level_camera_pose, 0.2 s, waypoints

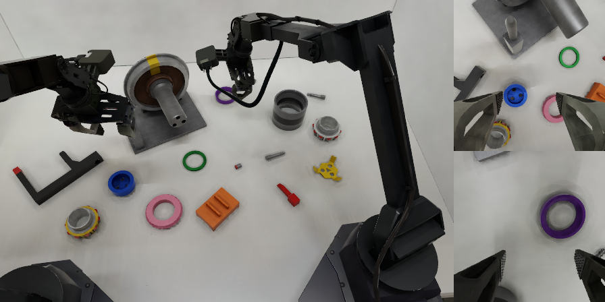R 21 640 648, -10 99 8, -14 -9 99, 68. L -236 536 414, 14 97 20, 98 -11 -18, 68. Camera 715, -1 83 56, 100 1 0
R505660412490599508486491599068 L441634353514597520598489482068

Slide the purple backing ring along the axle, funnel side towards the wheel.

R503663415485598510520493598068 L441634354514597521598489482068
